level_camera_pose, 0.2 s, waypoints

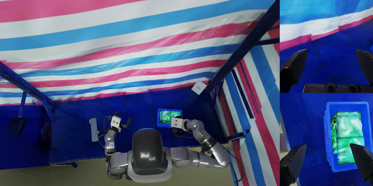R 186 1004 199, -51 85 17, 15 -10 98, 73. L -113 1028 267, 41 30 86, 91 -4 -42, 82. Camera 1153, -1 93 37, 100 1 0
R547751300449585517515490598073 L472757317541530586591496458082

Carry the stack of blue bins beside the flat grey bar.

R554750300443578524523487596080 L481762314550529582586496449082
